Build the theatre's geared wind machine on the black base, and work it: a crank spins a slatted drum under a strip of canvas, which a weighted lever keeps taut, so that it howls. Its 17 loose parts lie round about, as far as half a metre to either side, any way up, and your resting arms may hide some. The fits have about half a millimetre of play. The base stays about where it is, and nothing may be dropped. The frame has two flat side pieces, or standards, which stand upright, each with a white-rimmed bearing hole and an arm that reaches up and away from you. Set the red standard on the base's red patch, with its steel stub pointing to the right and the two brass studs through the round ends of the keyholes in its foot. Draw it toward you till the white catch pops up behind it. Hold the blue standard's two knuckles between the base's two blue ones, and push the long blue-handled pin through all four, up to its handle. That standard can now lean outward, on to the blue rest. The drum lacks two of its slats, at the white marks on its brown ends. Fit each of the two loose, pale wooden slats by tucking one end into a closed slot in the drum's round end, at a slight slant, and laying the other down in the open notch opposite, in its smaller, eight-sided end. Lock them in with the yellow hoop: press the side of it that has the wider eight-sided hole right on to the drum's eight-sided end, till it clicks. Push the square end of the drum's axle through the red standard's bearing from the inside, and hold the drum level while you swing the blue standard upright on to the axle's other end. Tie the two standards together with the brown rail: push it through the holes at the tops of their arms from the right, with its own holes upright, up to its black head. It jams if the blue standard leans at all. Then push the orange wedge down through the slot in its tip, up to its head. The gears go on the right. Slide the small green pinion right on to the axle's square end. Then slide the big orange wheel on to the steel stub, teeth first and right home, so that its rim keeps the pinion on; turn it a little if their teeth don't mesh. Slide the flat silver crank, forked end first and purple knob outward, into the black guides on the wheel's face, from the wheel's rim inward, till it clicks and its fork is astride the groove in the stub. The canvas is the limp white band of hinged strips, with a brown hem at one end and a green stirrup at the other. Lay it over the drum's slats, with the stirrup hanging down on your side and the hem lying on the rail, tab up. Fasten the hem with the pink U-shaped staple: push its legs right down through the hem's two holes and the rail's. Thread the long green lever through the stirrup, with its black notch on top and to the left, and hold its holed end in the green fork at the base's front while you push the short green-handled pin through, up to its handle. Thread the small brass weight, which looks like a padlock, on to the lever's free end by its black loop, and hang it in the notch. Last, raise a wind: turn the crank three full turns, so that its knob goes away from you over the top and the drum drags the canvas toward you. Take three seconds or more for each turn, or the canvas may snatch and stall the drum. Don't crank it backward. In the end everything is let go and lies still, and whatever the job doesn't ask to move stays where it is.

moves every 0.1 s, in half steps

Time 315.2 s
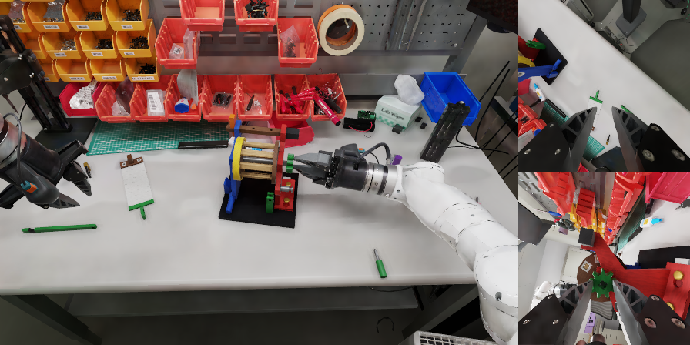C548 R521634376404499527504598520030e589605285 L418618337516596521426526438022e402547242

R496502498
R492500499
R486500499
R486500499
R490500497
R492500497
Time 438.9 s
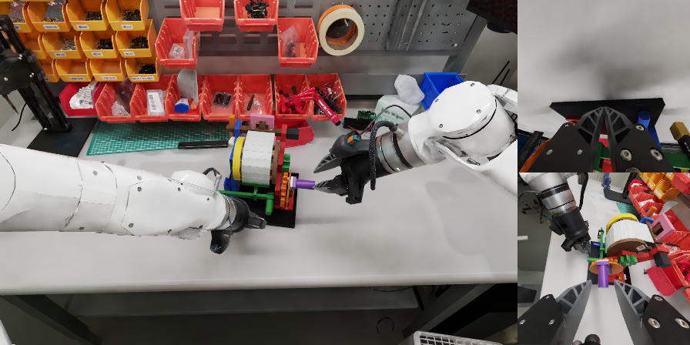C548 R532626356439574529514474596034e611569264 L495666358530584546409511540000e432547283

L502510502
L502506502
L500508498
L497512494498500502500
L495516488496500502500e513498505
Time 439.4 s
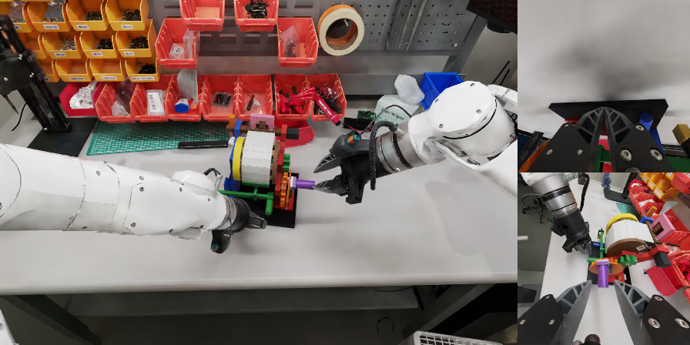C548 R532626356439574529514474596034e611569264 L495666359530583546409511540000e433548284

L494520484494500505500
L494520484494502505500
L494520484494502503500
L492518485494500503500
L492518485494500503500
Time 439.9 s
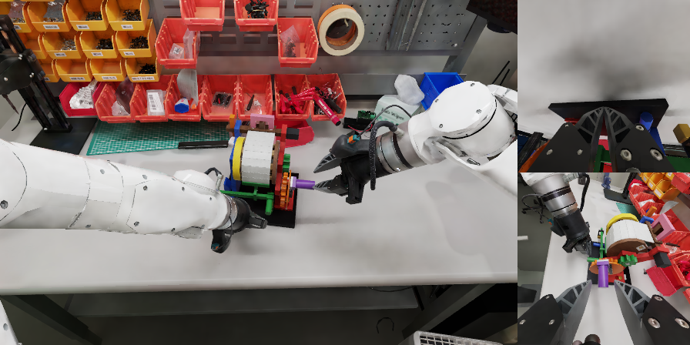C548 R532626356439574529514474596034e611569264 L495666359530584546409511540000e434547284

L492520485
L492520485
L492518485
L492518485
R490512505 L492522483494500503500
R483522508 L492522483494502503500
R482522506 L492524481492502503500
R486518505 L490526481492500503500
R488514505 L490526479492500505500
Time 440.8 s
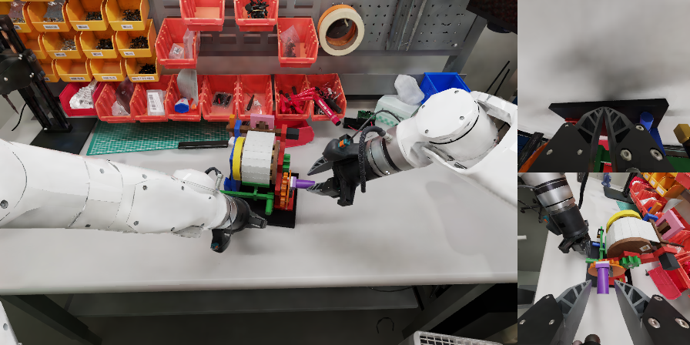C548 R529630358439574529513474596034e610570266 L495666359530584546409511540000e434547284

R488514503 L490528477492500505500
R490512503 L490528477492500505500
R490510503 L488530477492500505500
R490510505 L487530475492500505500
R490510505 L487532473490500505500
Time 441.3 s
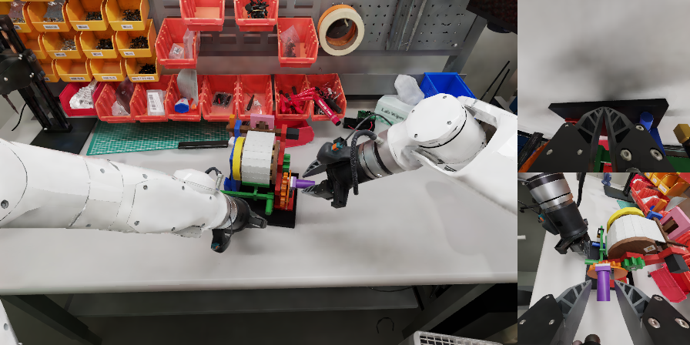C548 R527633359439574529513474596034e609570268 L495666359530584546409511540000e434547284

R494508503500500500466 L487532473490500505500
R498502500500500500466 L487532473492500505500
R500500500500500500481 L487532473492500505500
R500500500500500500481 L487532473490502505500
R500500500500500500482 L487532473490502505500
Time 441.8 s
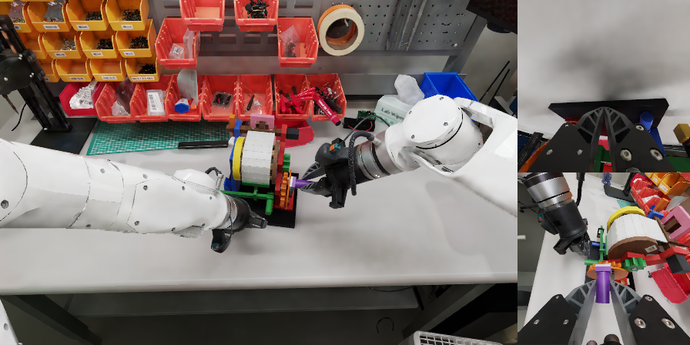C548 R526633359439574529513474596020e608571268 L495666359530584546409511540000e434547284

L487532473490500505500
L487532473492500505500
L487532473492500505500
L487532473490500505500
L487532473490500505500
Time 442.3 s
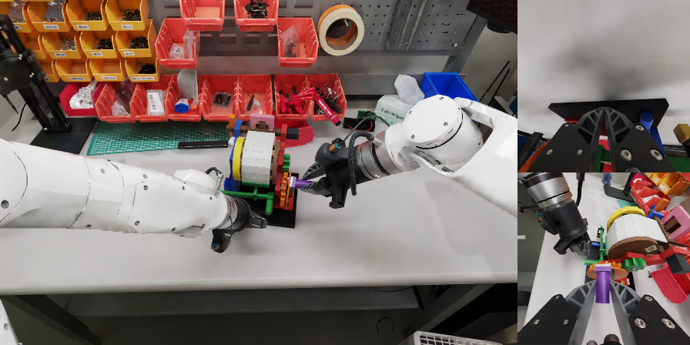C548 R526633359439574529513474596020e608571268 L495666359530584546409511540000e434547284

L487532473490500505500
L487532473490502505500
L487532473490502505500
L487532473492500505500
L487532473492500505500
L487532473490500505500
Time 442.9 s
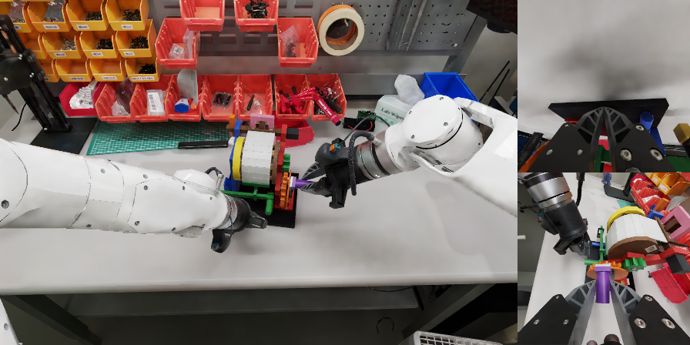C548 R526633359439574529513474596020e608570268 L495666359530584546409511540000e434547284

L487532473490500505500
L487532473490500505500
R501498508 L487532473490500505500
R504496516 L487532473490500505500
R504496520 L487532473492502505500
R504498520500502500490 L487532473492502505500
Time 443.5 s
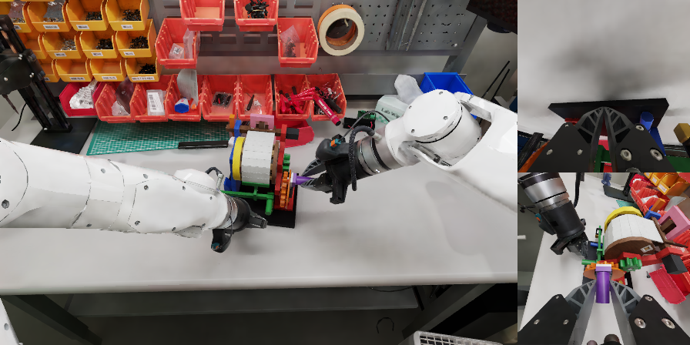C548 R527633361439574528513474596020e607570270 L495666359530584546409511540000e435547284

R504498518 L487532473490500503500
R504500520 L487532473490500503500
R504502522 L487532473490500505500
R506502523 L487532473490500505500
R506504521 L487532473490500505500
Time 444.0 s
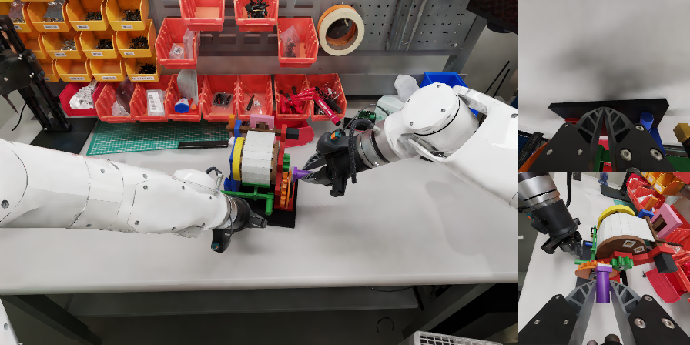C548 R527632365439574529514474596019e604570272 L495666359530584546409511540000e434547284

R504506522 L487532473490500505500
R504508522 L487532473490500505500
R506510521 L487532473492500505500
R506510518 L487532473492502505500
R506512520 L487532473490502505500
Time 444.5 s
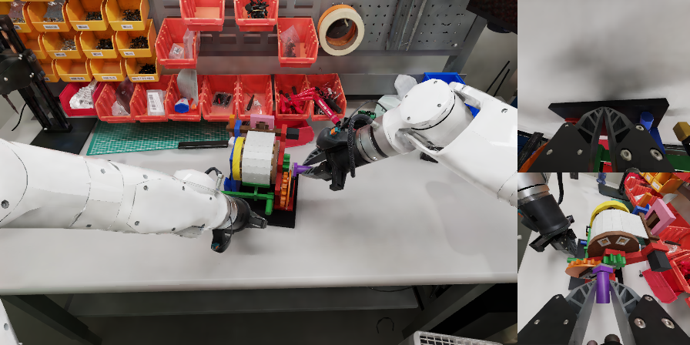C548 R528633370439573529514474596019e602571275 L495666359530584546409511540000e434547284

R504514518 L487532473490500505500
R506516520 L487532473490500505500
R506516516 L487532473490500505500
R506518516 L487532473492500505500
R505520514 L487532473492500505500
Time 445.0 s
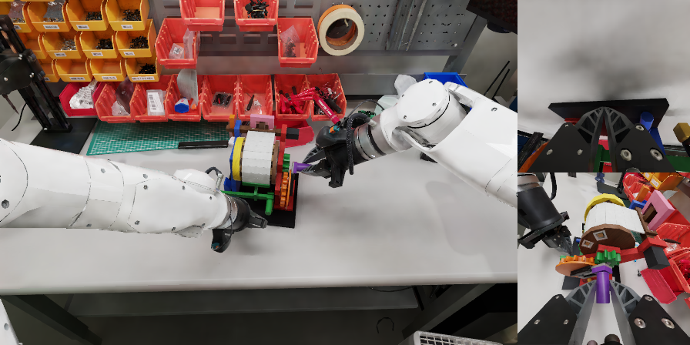C548 R529636374438573529514474595019e599573278 L495666359530584546409511540000e434547284

R505524514 L487532473490500505500
R505522512 L487532473490500505500
R505524510 L487532473490500505500
R505526510 L487532473490502505500
R505530508 L487532473490502505500
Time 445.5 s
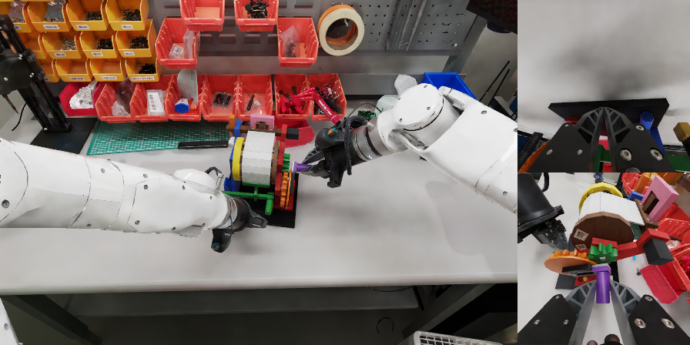C548 R529639377438573530514473595019e597575280 L495666359530584546409511540000e434547284

R505528506 L487532473492500505500
R504528504 L487532473492500505500
R502530502 L487532473490500505500
R502532500 L487532473490500505500
R504532500 L487532473490500505500
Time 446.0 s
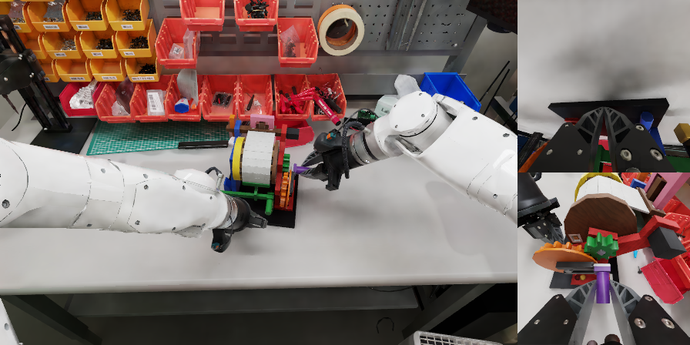C548 R529644378439573530514473595019e596577281 L495666359530584546409511540000e435547284

R502532496 L487532473490500505500
R501532494496500498490 L487532473490500505500
R501534492 L487532473490502505500
R501532490 L487532473492502505500
R501532488 L487532473492500505500
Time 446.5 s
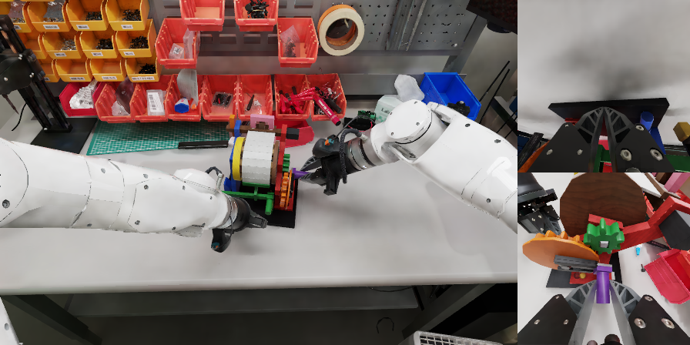C548 R529648378439573530515473595019e596579281 L495666359530584546409511540000e435547284

R501532486 L487532473490500505500
R500532484 L487532471490500505500
R500530482 L487532471490500505500
R500532480 L487532471490500505500
R500532476 L487532471490500505500
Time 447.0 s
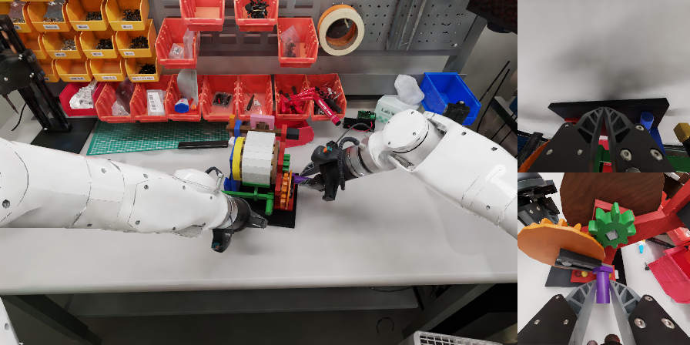C548 R529652377439573531515473595019e597580281 L495666359530584546409511540000e435547284

R499534474496496498490 L487532473490500505500
R497530474496496498490 L487532473490500505500
R497524474 L487532471492502505500
R497522474 L487532471492502505500
R497526468494498501490 L487532471490500505500
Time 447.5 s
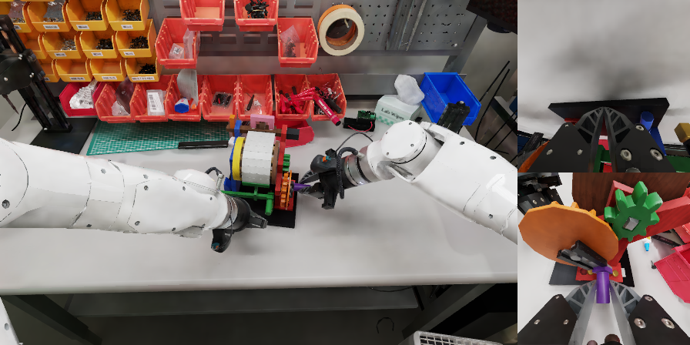C548 R528656374439573530514473595019e599581279 L495666359530584546409511540000e435547284

R495524468494498501490 L487532471490500503500
R495516472 L487532471490500505500
R495512474 L487532471490500505500
R495512470 L487532471490500505500
R495510472 L487532471490500505500
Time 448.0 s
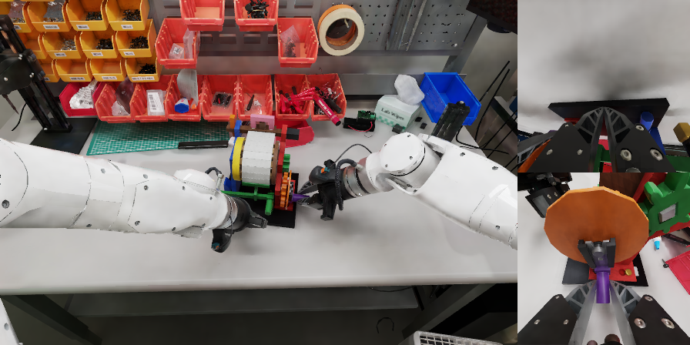C548 R527659369439574529514474596019e602582277 L495666359530584546409511540000e434547284

R496506476 L487532471490500505500
R495504474 L487532471490502505500
R495502474 L487532471490502505500
R496502476 L487532471490500505500
R495500474 L487532471490500505500
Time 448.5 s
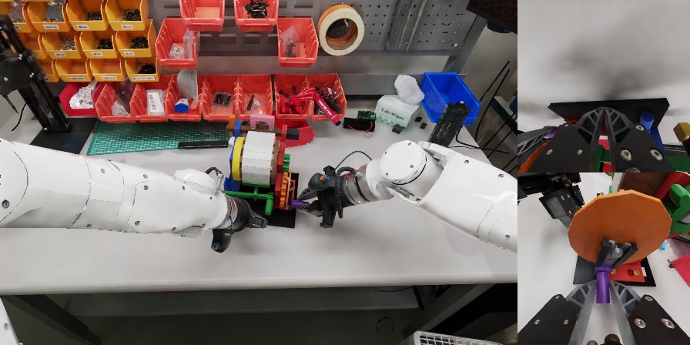C548 R527660364439574529514474596019e605581275 L495666359530584546409511540000e434547284

R496496476 L487532473490500505500
R496496476 L487532471490500505500
R496494478 L487532471490500505500
R496492476 L487532471490502505500
R496490478 L487532471490502505500
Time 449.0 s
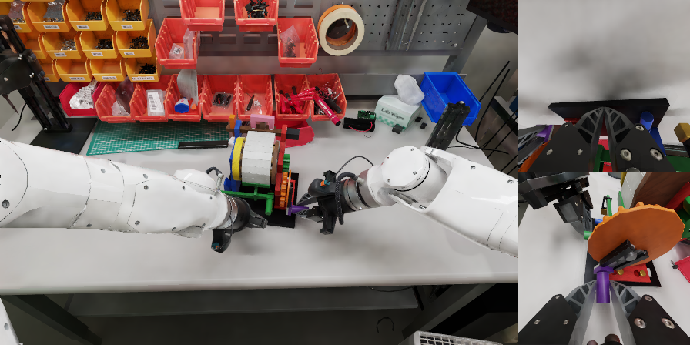C548 R526659360439574529514475596019e608580272 L495666359530584546409511540000e434547284

R496488478 L487532473490500505500
R496488480 L487532473490500505500
R496486482 L487532471490500505500
R494484482 L487532471490500505500
R494482482 L487532471490500505500
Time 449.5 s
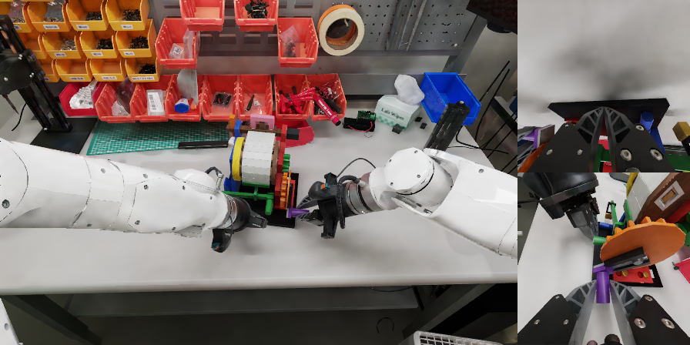C548 R526657356439574528514475596019e610579270 L495666359530584546409511540000e435547284

R494482484 L487532473490502505500
R495480486502498502490 L487532471490502505500
R495478486 L487532471492500505500
R495476486 L487532473492500505500
R495476488 L487532471490500505500
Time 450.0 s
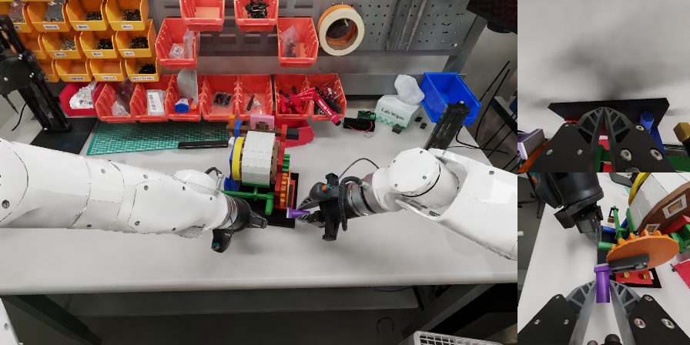C548 R525653353439574529514474596019e612578267 L495666359530584546409511540000e435547284

R495474490 L487532471490500505500
R495472492 L487532471490500505500
R495470494 L487532471490502505500
R496472496 L487532471490502505500
R496470498 L487532473490500505500
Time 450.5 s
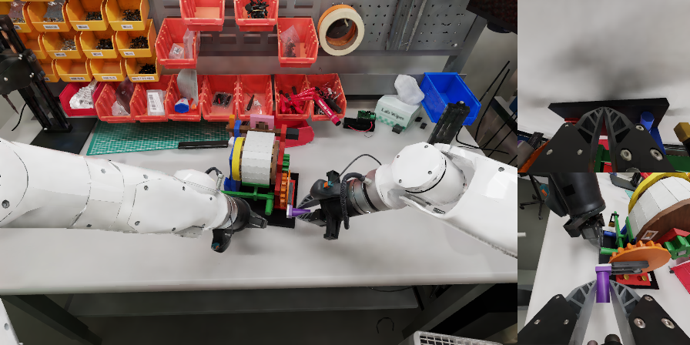C548 R525649351439574528513475596019e612576266 L495666359530584546409511540000e435547284

R498468500 L487532473490500505500
R498466502 L487532471490500505500
R498470504 L487532471490500505500
R499468508 L487532471490500505500
R501468510 L487532471490502505500
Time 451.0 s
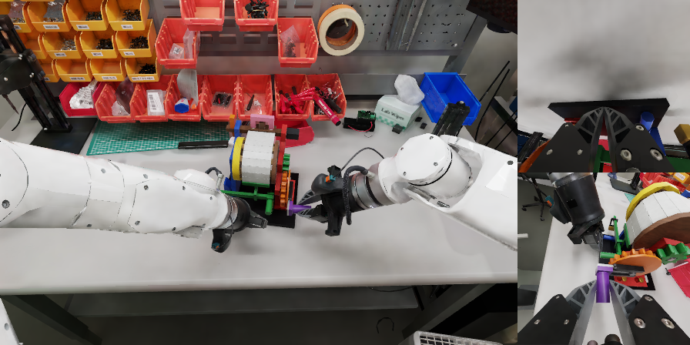C548 R525645351439574527513475596019e612574265 L495666359530584546409511540000e435547284

R501466512 L487532471490502505500
R501468514 L487532473490500505500
R502466516 L487532471490500505500
R502468520 L487532471490500505500
R502468522 L487532471490500505500
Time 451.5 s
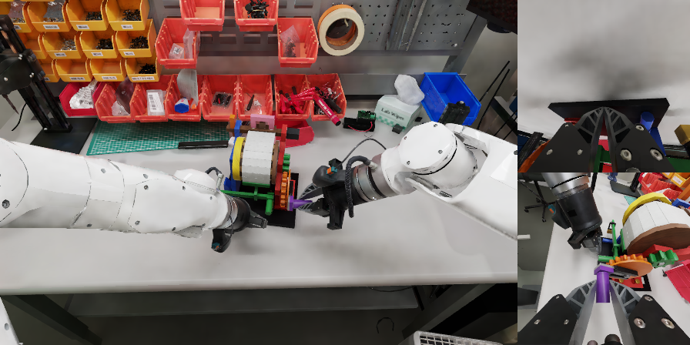C548 R525641351439574526512476596019e611573266 L495666359530584546409511540000e435547284

R502468524506504501490 L487532471490500505500
R505468528506504501490 L487532471490502505500
R505470530506504501490 L487532471490502505500
R507470531506504499490 L485532473490500505500
R507474529 L487532473490500505500
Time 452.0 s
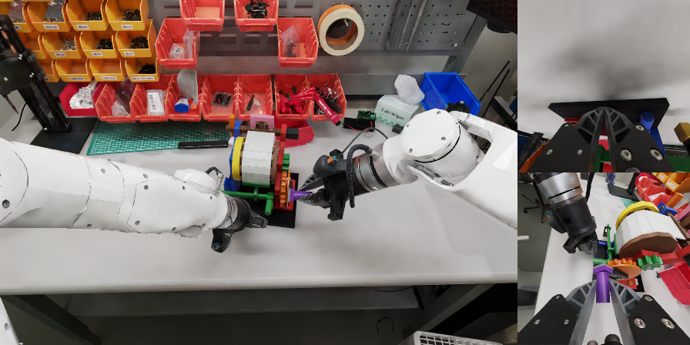C548 R525637354439574527512476596019e610571267 L495666359530584546409511540000e435547284

R507478531 L487532471490500505500
R510476537506504501490 L487532471490500505500
R510474543506504501490 L487532471490500505500
R510480539506506499490 L487532471490500505500
R507492525 L487532471490502505500
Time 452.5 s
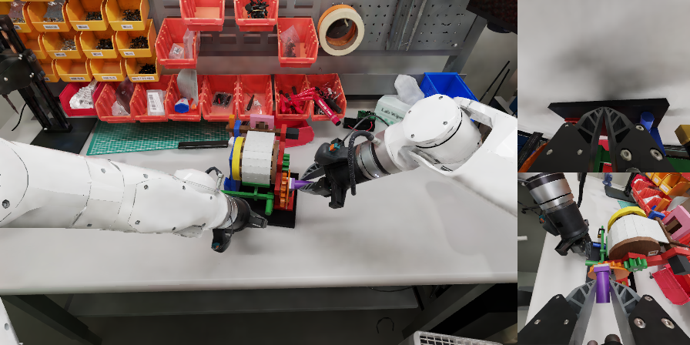C548 R526633359438574528513475596019e608571269 L495666359530584546409511540000e435547284

R509494525 L487532471490502505500
R509498525 L487532473490500505500
R508500521 L487532473490500505500
R508500521 L487532471490500505500
R505502514 L487532471492500505500
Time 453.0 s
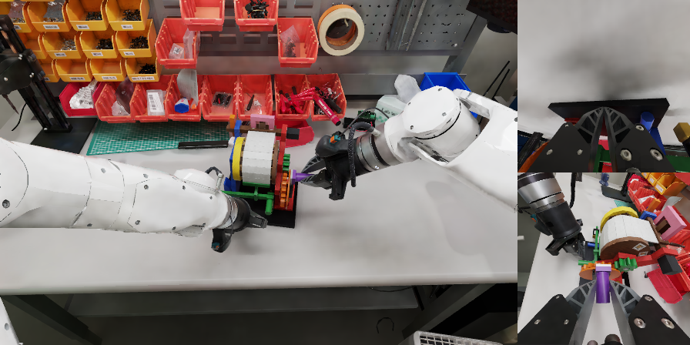C548 R527632363439574529514474596019e606570271 L495666359530584546409511540000e435547284

R505502508 L487532473492500505500
R505502508 L487532471490502505500
R505502508 L487532471490502505500
R505502508 L485532473490500505500
R505502506 L487532471490500505500
R505502506 L487532471490500505500
R505502506 L487532471490500505500
R505502514 L487532471490500505500
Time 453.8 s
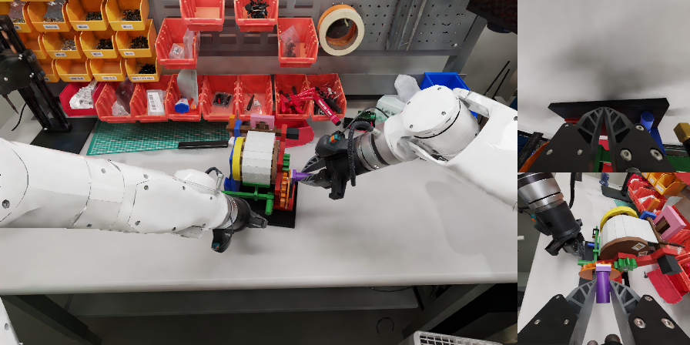C548 R527632363439574529514474596019e606570271 L495666359530584546409511540000e435547284

R508504521 L487532471490500505500
R509504529 L487532471490502505500
R506504520 L487532471490502505500
R506506518 L487532473490500505500
R506508520 L487532473490500505500
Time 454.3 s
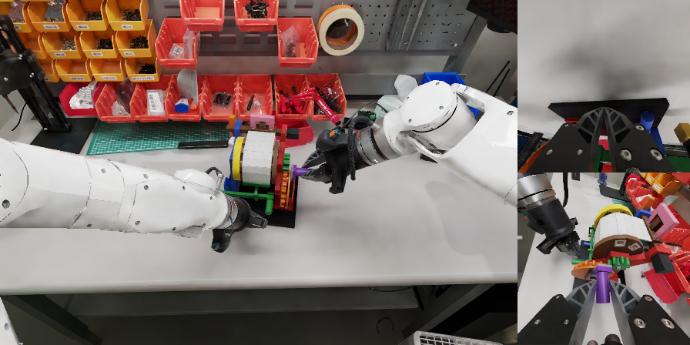C548 R527632367439573529514474595019e603571273 L495666359530584546409511540000e435547284

R506510523 L487532471490500505500
R506510520 L487532471490500505500
R506514520 L487532471490500505500
R506516518 L487532471490502505500
R506518518 L487532473490502505500
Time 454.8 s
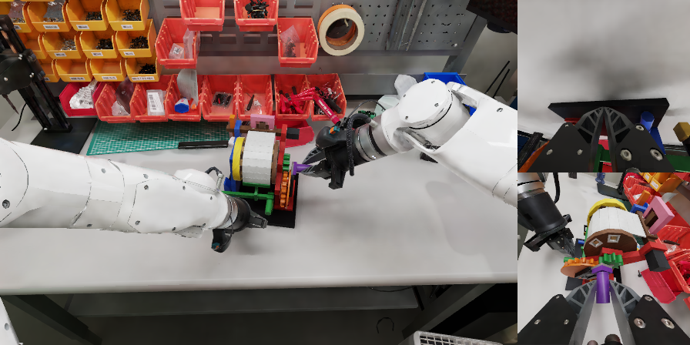C548 R528634372439573530514473595019e601572276 L495666359530584546409511540000e435547284

R506518518 L487532473490500505500
R506520516 L487532471490500505500
R505520514 L487532471492500505500
R505522514498500498490 L487532473492500505500
R505522512 L487532471490500505500
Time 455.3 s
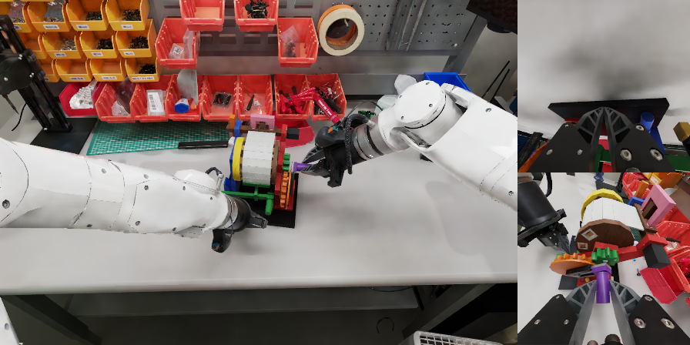C548 R529637375439573529514474595019e598574279 L495666359530584546409511540000e435547284

R505526510 L487532471490502505500
R505528508 L487532473490502505500
R505528508 L487532473490500503500
R505526506 L485532471490500503500
R504528504 L487532471490500505500
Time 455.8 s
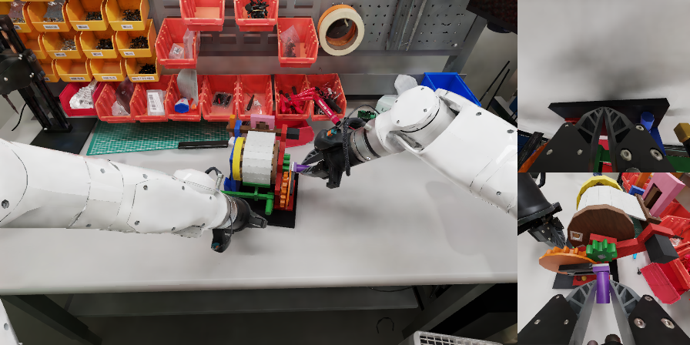C548 R529641378439573529514473595019e596576280 L495666359530584546409511540000e434547284

R504530502 L487532473490500505500
R504534500 L487532473490500505500
R504532500 L487532471490500505500
R502534496 L487532471490500505500
R501532494 L487532471490502505500
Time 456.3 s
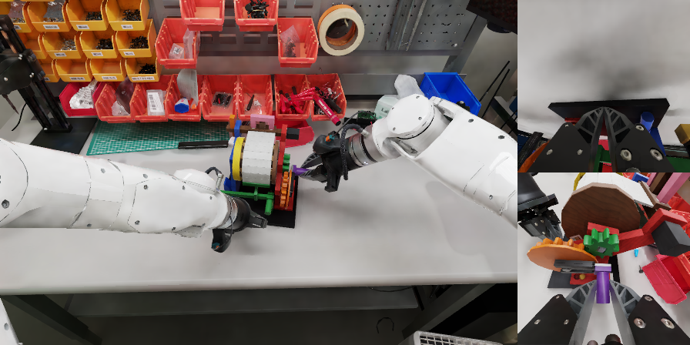C548 R529645379439573530515473595019e596578281 L495666359530584546409511540000e434547284

R503534492 L487532471490502505500
R503532490 L485532473490500505500
R503532486 L485532473490500505500
R500534484 L487532471490500505500
R500534482 L487532471490500505500
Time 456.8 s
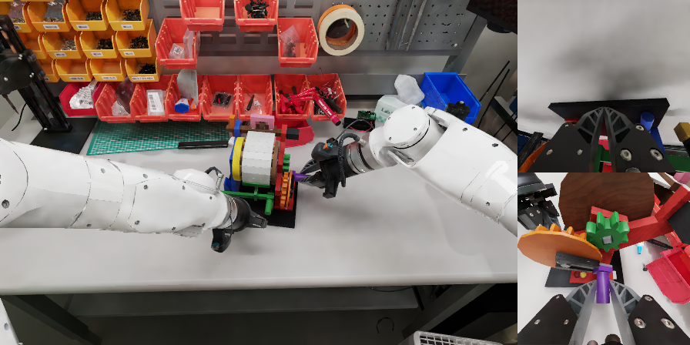C548 R529650378439573531515473595019e597580281 L495666359530584546409511540000e434547284

R500530482 L487532473490500505500
R500530480 L487532473490500505500
R500532476494496499490 L487532471492502505500
R499532474494496499490 L487532471492502505500
R497530474 L485532471490500505500
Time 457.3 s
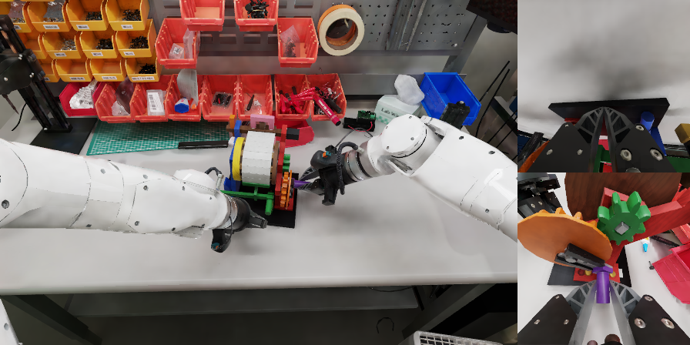C548 R529654376439574530514473595019e598581280 L495666359530584546409511540000e434547284

R497524474 L485532471490500505500
R497522472 L487532471490500505500
R497526466 L487532471490500505500
R495522470 L485532471490500505500
R495514474 L485532471490500505500
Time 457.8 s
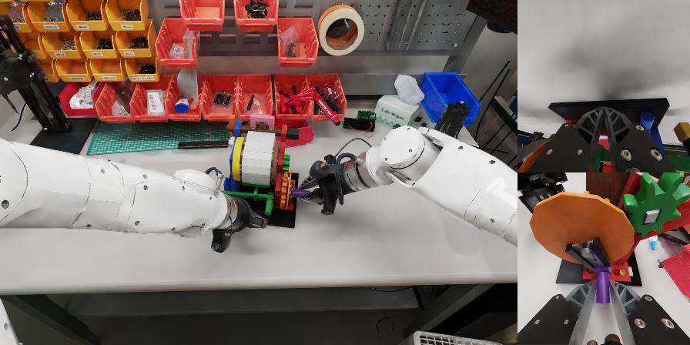C548 R528658372439574529514474595019e600581279 L495666359530584546409511540000e434547284

R495512474 L487532471490500505500
R495512470 L487532471490500505500
R495508474 L485532471490500505500
R496504478 L485532471490500505500
R495504474 L487532471490500505500
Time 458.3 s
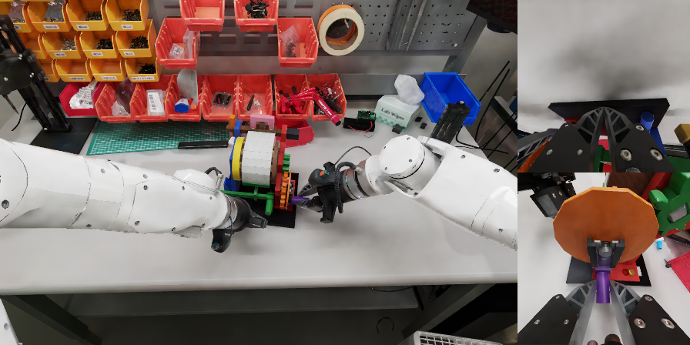C548 R527660367439574529514474596019e603581276 L495666359530584546409511540000e434547284

R495502472 L487532471490500505500
R496500476 L485532471490500505500
R493498475 L487532471490502505500
R496496476500500502490 L487532471490502505500
R495494474 L485532473490500505500
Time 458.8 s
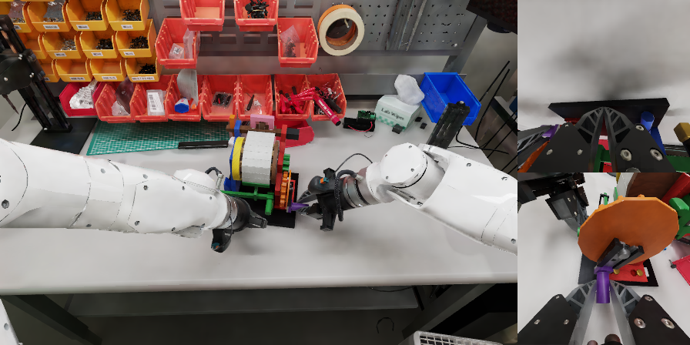C548 R526660362439574529514474596019e606581274 L495666359530584546409511540000e434547284

R496494478 L485532473490500505500
R496492480 L487532471490500505500
R496488478 L487532471490500505500
R496486478 L487532471490500505500
R496488480 L487532471490500505500
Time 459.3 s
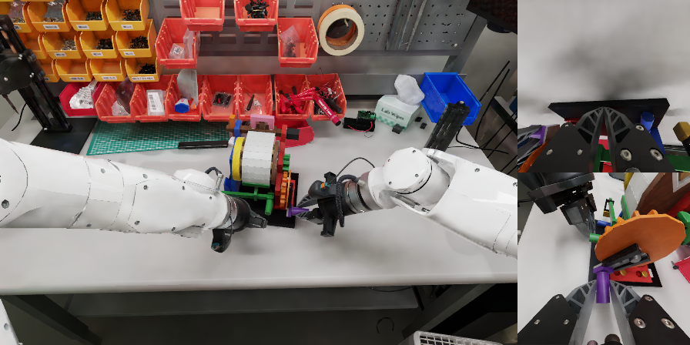C548 R526658358439574529514474596019e609580271 L495666359530584546409511540000e434547284

R494486482 L487532471490500505500
R494482482 L487532473490500505500
R494480482 L487532473490502505500
R494480484 L485532471490502505500
R495478486 L485532471492500505500
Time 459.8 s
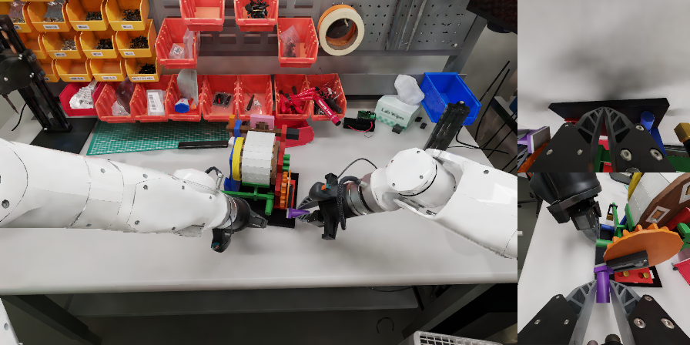C548 R526655354439574529514474596019e611578268 L495666359530584546409511540000e434547284

R495476488 L487532473490500505500
R495474488 L487532471490500505500
R493474489 L485532471490500505500
R493472493 L487532471490500505500
R495472494 L487532473490500505500
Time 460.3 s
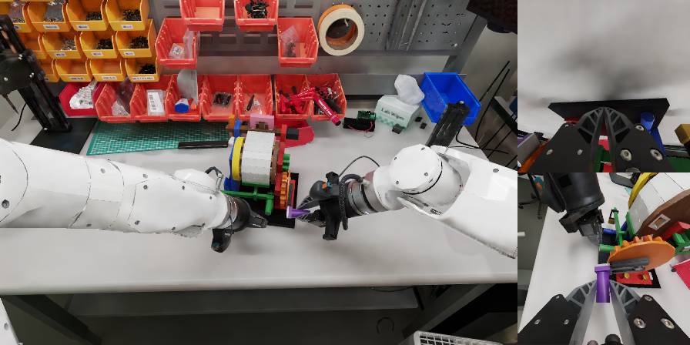C548 R525651352440574528514475596019e612577267 L495666359530584546409511540000e434547284

R496470496 L485532473490500505500
R498470496 L485532471490500505500
R498468500 L487532471490500505500
R498468502504500502490 L487532473490500505500
R498468504 L485532473492502505500
